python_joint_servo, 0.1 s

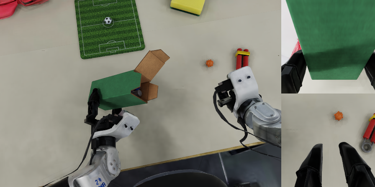R joints -30 -103 43 -32 101 9 -23, 293 -223 80, 75 8 -65, 18 -98 8, 24. L joints -39 46 -59 -32 -19 52 49, 327 70 68, 97 -15 -17, -23 -57 -79, 64. Camera 103 28 672, 34 -7 -94, -20 -98 0
right.servo_j([-0.529, -1.801, 0.747, -0.554, 1.757, 0.162, -0.395])
right.gripper.move(0.024)
left.servo_j([-0.677, 0.795, -1.030, -0.553, -0.335, 0.909, 0.853])
left.gripper.move(0.064)

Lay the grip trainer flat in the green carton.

right.servo_j([-0.406, -1.767, 0.826, -0.546, 1.705, -0.132, -0.517])
left.gripper.move(0.023)
